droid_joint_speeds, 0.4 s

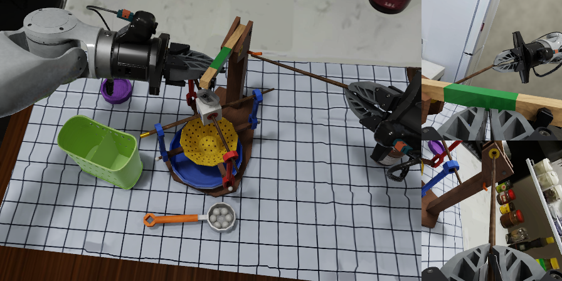R joints -38 9 21 -125 21 -9 7, 441 -220 274, 72 60 -35, 54 -18 82, 5. L joints -2 -40 20 -85 -97 1 -55, 451 7 292, 0 -99 -12, -94 -4 33, 0. Camera 88 -12 806, 42 3 -91, 8 -100 0

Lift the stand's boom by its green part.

[0.00, 0.00, 0.00, 0.00, 0.00, 0.00, 0.00, 1.00, 0.00, 0.00, 0.00, 0.00, 0.00, 0.00, 0.00, 1.00]
